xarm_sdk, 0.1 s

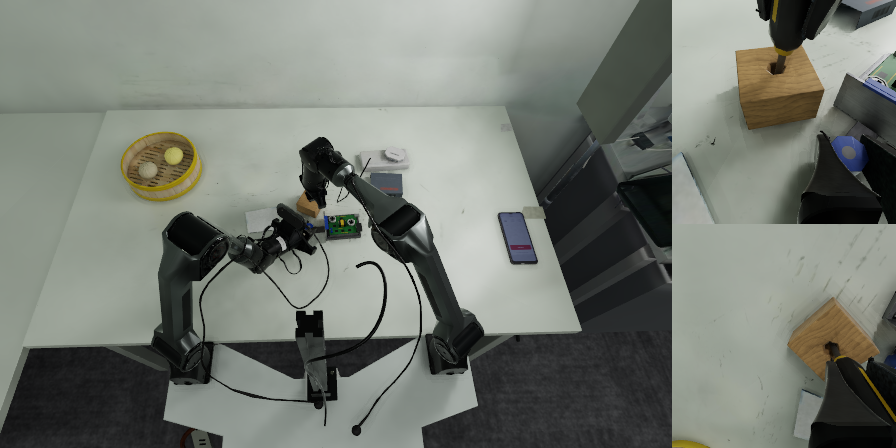R 414 17 87, 18 9 -98, -93 -32 -20, 23. L 344 29 20, 65 -56 -52, -65 -76 0, 24. Camera -189 -16 972, 49 -3 -87, -3 -100 1
right.set_servo_cartesian([413.9, 17.0, 87.2, -168.6, 1.6, -70.9])
right.set_gripper_position(196)
left.set_servo_cartesian([344.3, 29.0, 19.5, 179.8, -58.9, -40.7])
left.set_gripper_position(204)

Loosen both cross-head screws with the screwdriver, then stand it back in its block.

right.set_servo_cartesian([411.2, 15.0, 111.9, -166.4, 3.5, -70.3])
right.set_gripper_position(0)
left.set_servo_cartesian([344.4, 28.7, 19.6, 179.7, -58.9, -40.6])
left.set_gripper_position(0)
